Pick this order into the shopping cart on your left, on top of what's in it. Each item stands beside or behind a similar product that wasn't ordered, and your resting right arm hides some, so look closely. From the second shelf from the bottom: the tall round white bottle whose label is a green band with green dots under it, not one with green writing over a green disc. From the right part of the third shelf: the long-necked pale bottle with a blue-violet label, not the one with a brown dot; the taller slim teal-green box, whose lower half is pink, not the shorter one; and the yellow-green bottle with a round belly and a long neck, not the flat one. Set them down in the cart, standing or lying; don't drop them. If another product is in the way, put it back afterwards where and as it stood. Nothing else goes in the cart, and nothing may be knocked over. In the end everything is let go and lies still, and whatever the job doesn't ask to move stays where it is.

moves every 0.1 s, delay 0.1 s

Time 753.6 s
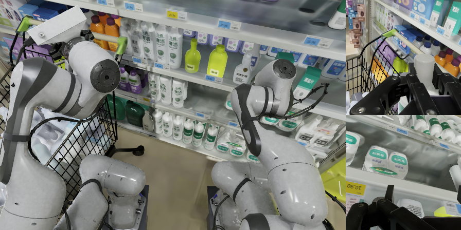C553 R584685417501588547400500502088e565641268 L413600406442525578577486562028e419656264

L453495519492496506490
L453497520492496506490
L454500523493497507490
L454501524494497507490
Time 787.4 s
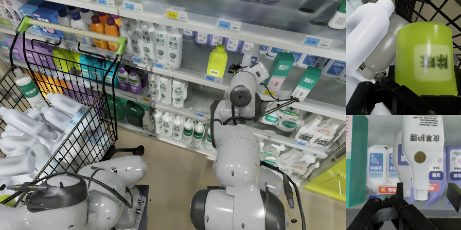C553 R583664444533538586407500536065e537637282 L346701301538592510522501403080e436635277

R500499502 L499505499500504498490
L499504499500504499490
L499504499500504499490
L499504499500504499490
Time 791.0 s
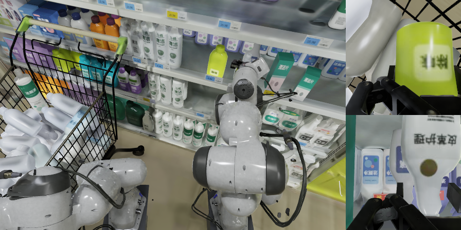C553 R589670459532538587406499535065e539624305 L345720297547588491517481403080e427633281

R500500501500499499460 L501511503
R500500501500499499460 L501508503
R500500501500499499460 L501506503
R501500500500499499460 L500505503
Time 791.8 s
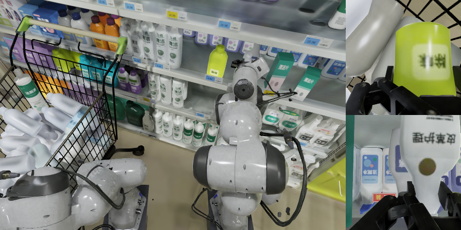C553 R589670460531537587406499534038e539624305 L345722297546588491518481404087e427634281

L501504502
L501504502
L501504502
L501504502
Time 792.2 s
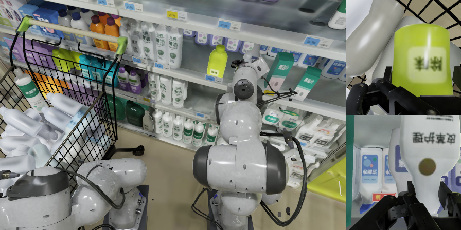C553 R589670460531537587406500534038e539623305 L345722297546588491518481403089e426634281

L501504502
L501504502
L501504501
L501504501
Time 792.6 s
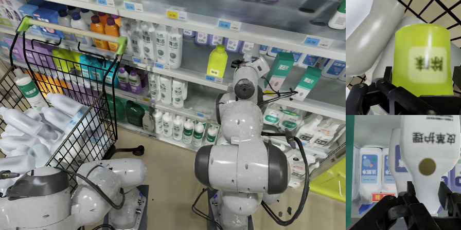C553 R589670460531537587406500533038e540623305 L345722297546588491518480404089e426634281

L501504501
L501504501
L501504501
R501496499 L496494502
R501492500 L491484503
R501488500 L484471504
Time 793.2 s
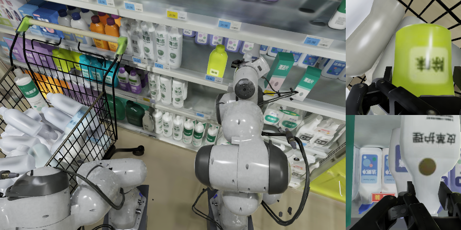C553 R589670460531538587406500533038e540623305 L345722298547588491518480404089e426634281

R500483500 L480459504
R498481501 L481450504
R497478502 L483445505
R496476502 L486446505
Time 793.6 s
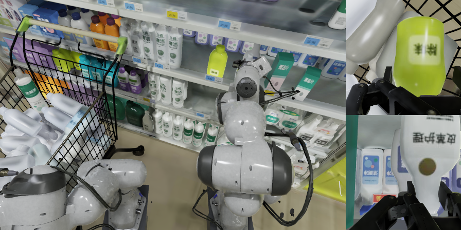C553 R590670460531539587406501533038e542623305 L339714298545589490519480404089e423634283

R496472502 L487444505
R496469502 L488443506
R495467502502501500490 L489443506
R495466501 L494442511501503499500
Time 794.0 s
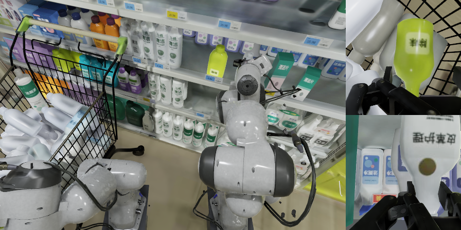C553 R591669460531540586406501533038e543623304 L334701300545589490520480404089e418633286

R494465499 L499442516501505499500
R494466498 L504448516501505499500
R494466496 L511450522501507500500
R493467493 L517452527501508500500
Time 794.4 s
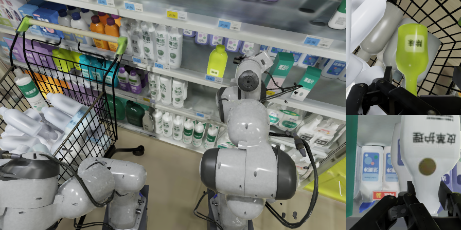C553 R591665460531541586406501533038e543623302 L331689303544589489518479404089e416631290

R493467492 L520454529502509500500
R491468487 L526458530502510500477
R489468483 L530461531502511500477
R488468479 L534465533501511500481
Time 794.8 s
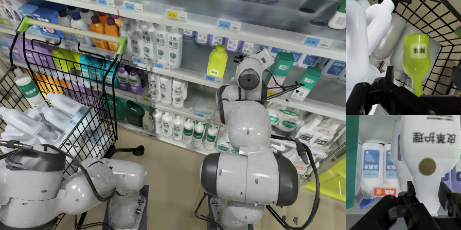C553 R590662459531541586406501533038e543624299 L335678311541590486511480403081e418628294

R487471475 L538471534501512501490
R487475471 L541477535501512501500
R487479468 L542480535502512501500
R487482465 L544484535503512501500
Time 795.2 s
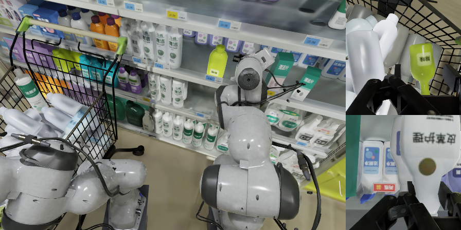C553 R587659454530541586406501533038e543628292 L342669321536592482502480402066e424626295

R486484464503501500490 L546487535503511502500
R485484464503501500490 L548488534504511502500
R487484463504501501490 L550490533504510502500
R489483463504501501490 L551492532505510503500
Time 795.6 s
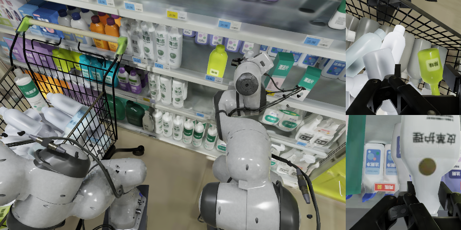C553 R584658447531542585406502533038e543633283 L352664331530593478492480402066e430625293

R490483462504501501490 L551493532505510503500
R496483463503500502490 L552495531505511504500
R501483463 L553496530505511504500
R505484464502499502490 L553497529504511504500
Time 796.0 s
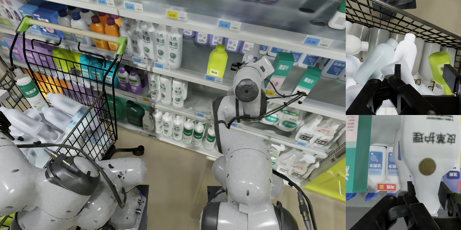C553 R583658439531543585406502533038e543641274 L363661340522595479483482403066e435628287

R509484467501499502490 L553498529505511505500
R512485470501498502490 L552500529505511505500
R514484473 L551501529505510506500
R516485476502498501490 L551502530506510506500
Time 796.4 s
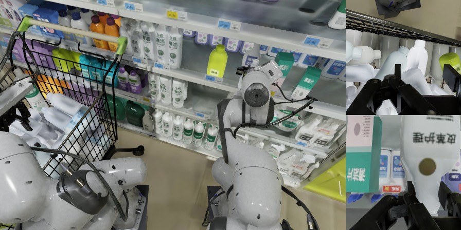C553 R587657432529545584405502532038e547647266 L376658348514597479474484405066e438631282

R517486478502497501490 L551502530507510506500
R517486479501497501490 L551503530507510506500
R518487480502497501490 L551503529507511506500e517513484
R518487481502497501490 L551504529507511506500e515513485
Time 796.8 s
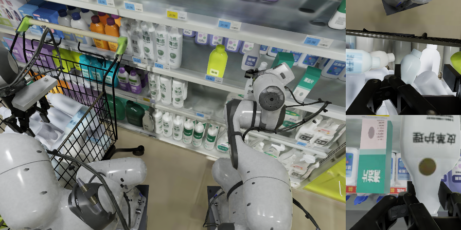C553 R594657427526547584404501529038e550651263 L388657356505598483466486407066e442634278

R518486482503497501490 L551504529507511506500
R519487483503497501490 L551505528507510506500
R519487483503497500490 L551506527507510506500
R519488484503497500490 L551506527507511506500
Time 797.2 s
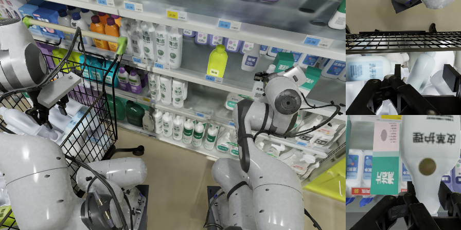C553 R602657423524548584404501527038e553653261 L401656363496599489458489410066e445637274

R518488484503497500490 L552506527507511506500
R518487485504497500490 L553506526507511505500
R518487485504497500490e516517487 L553507526507511505500
R519487486504497500490e517517488 L553507525508511505500
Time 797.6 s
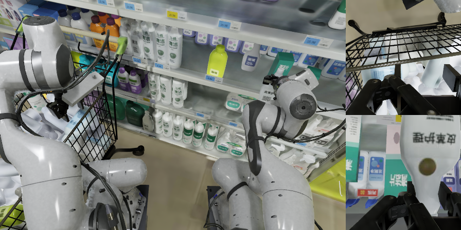C553 R609658420522548585403501525038e556654259 L414655370488599497450491414066e446640271

R518487486504496500490 L553508525508511505500
R518486487505496501490 L553508524508511505500
R519484487505496500490 L553508523508510505500
R520483487505497500490 L553509523507510504500
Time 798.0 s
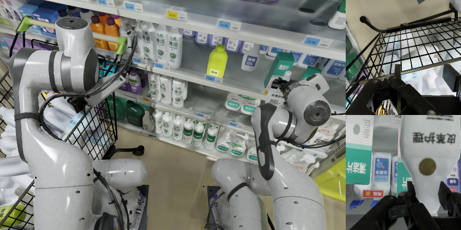C553 R617660417519548586402500522038e560656257 L428655377481598507442494419066e446643269

R521483487505497500490 L553509522507510504500
R521483488505497500490 L553510522507511504500
R522483488505497500490 L553510521508511504500
R521483489505497500490 L553510521508511504500
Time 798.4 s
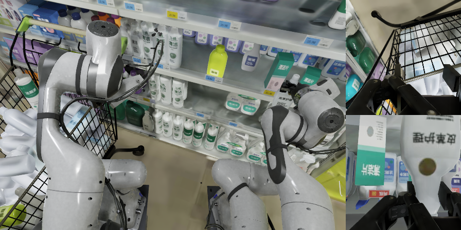C553 R624661414518546587402500520038e563658256 L441655383476596517435497424066e445645268

R521483489505497500490 L554510520508510504500e505505496
R522483489505496500490 L554511519508510504500e506504497
R522483489505496500490 L553511519508510504500
R518482491505497500490 L553512519508510504500
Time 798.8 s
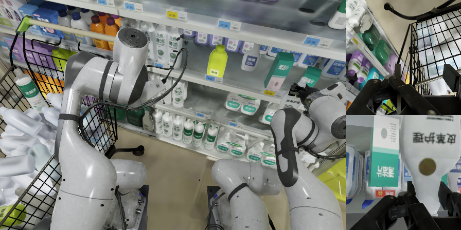C553 R632662411516545588402500518038e566659255 L455654388472592529427500431066e445646267

R514481492505497500490 L553512518508511503500
R511482494504497500490 L553513518507511503500
R506481495504498500490 L553513517507511503500
R502481497504498500490 L553513518507510503500
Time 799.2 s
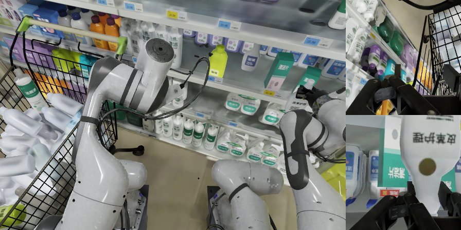C553 R637663409514544589401501516038e569660255 L470654393471586541421502439066e446647266

R499480498504499500490 L553514518507510503500
R497481498504499500490 L554515519507510502500
R497481498504499500490 L555516519507511502500
R497481498504499500490 L554516519506511502500
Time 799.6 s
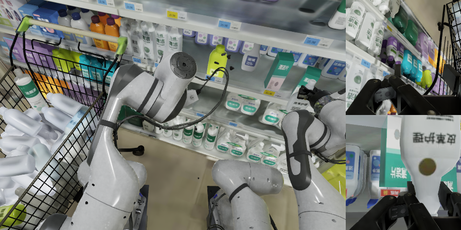C553 R638663409514543589401501515038e569661255 L484654397472580554415505448066e447647266

R497481498504499500490 L554516518506511502500
R497481498504499501490 L554517518506510502500
R497481498504499501490 L555517518506510502500
R497482498503499501490 L554518518506511502500
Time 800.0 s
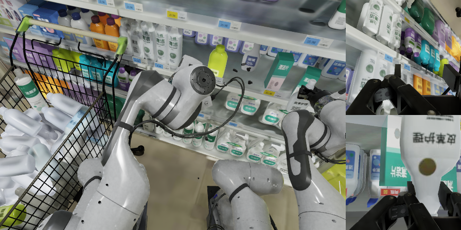C553 R638662409514543589401501515038e569661254 L498654401475572565409507458066e448646266

R497485498 L553518519507511502500
R497486498e508511495 L552517520507510502500e519493508
R497487499e508511495 L550517520507510502500
R497487499503500501490 L549516521507510503500
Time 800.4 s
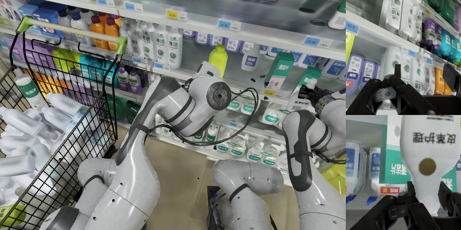C553 R638661409514543589401502515038e570661254 L514655405482564575405508470066e450645267

R497487499503500502490 L548516522507509503500
R497487499503500502490 L548516522508509502500
R497487499503500503490 L548515523508510502500
R497487499503500503490 L548514523508510502500
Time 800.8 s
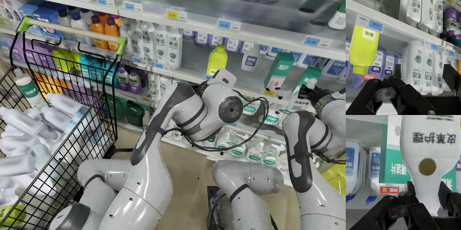C553 R638661409514542590401503514038e571662254 L529656408490556583402509482066e455645268

R497487499503500503490 L548514524508510502500
R497487499503500502490 L548515524508510502500
R497487499502501502490 L548515525507510502500
R497488499 L549514525507510502500
